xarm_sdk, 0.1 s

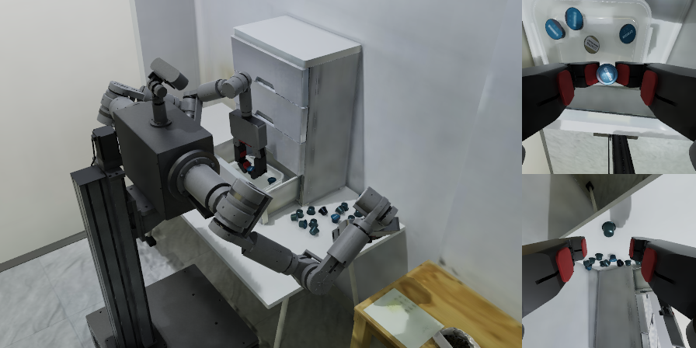R 551 -342 79, 34 56 -75, -85 53 1, 106. L 465 186 104, 7 0 -100, 8 -100 0, 3. Camera -550 -1267 1316, 49 67 -56, 81 -59 0
right.set_servo_cartesian([550.6, -341.8, 78.5, 179.1, 41.1, -122.4])
right.set_gripper_position(849)
left.set_servo_cartesian([464.7, 186.1, 103.8, 179.8, -4.3, 4.5])
left.set_gripper_position(26)

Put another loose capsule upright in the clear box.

right.set_servo_cartesian([551.8, -340.6, 80.6, 179.6, 41.2, -122.1])
left.set_servo_cartesian([464.7, 188.5, 86.3, 180.1, -4.4, 4.1])
left.set_gripper_position(0)
